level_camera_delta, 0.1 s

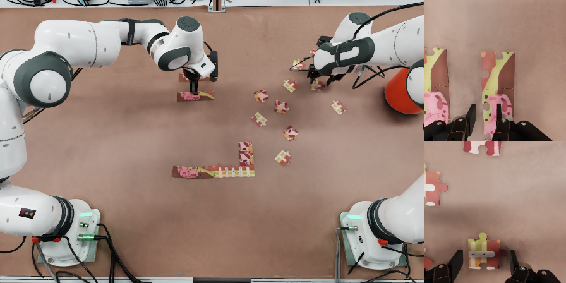R 437 1017 649, 0 100 -1, 99 0 -14, 66. L -87 1011 616, 0 100 -5, 2 -5 -100, 30. Camera 1038, -1 94 35, 100 2 0

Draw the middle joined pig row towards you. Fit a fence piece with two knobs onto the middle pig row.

R501508500500500500499 L501509497501499499500
